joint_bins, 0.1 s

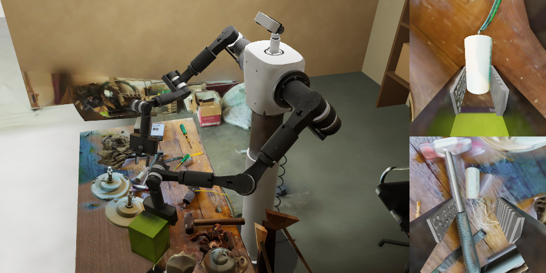R joints -42 85 51 -65 37 83 -15, 635 -98 70, 22 25 -94, 74 -67 0, 51. L joints -138 -81 144 -55 -51 87 106, 630 306 27, -13 -11 -99, -64 77 0, 26. Camera 871 1473 1297, -28 -78 -56, -94 34 0

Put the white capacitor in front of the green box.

128 128 128 128 128 128 128 158 128 128 128 128 128 128 128 0
